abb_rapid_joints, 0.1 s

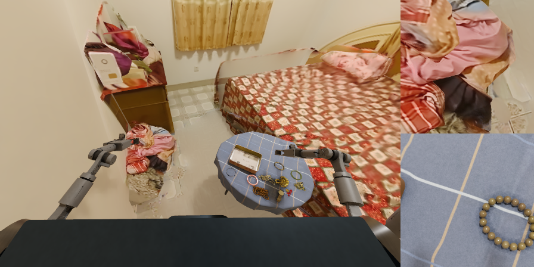R joints -101 86 121 -97 34 64 -9, 527 -550 146, 52 -4 -85, -13 -99 -4, 75. L joints 74 104 -95 -80 9 44 -19, 612 440 195, 75 0 -66, 1 -100 1, 81. Torso joints 180. Base. Camera 60 -1 911, 64 -1 -77, -1 -100 1
T_ROB_R: MoveAbsJ [-101.5,85.8,120.7,-96.7,34.4,63.5,-8.8], vmax, fine, tool0;
T_ROB_R: g_MoveTo 75.0;
T_ROB_L: MoveAbsJ [74.0,103.6,-95.1,-79.9,9.0,43.5,-18.6], vmax, fine, tool0;
T_ROB_L: g_MoveTo 80.6;
Set_torso [180.0];
Set_base [0.0,0.0,0.0];

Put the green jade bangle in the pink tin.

T_ROB_R: MoveAbsJ [-102.2,82.1,123.2,-92.8,37.1,67.7,-8.8], vmax, fine, tool0;
T_ROB_R: g_MoveTo 73.9;
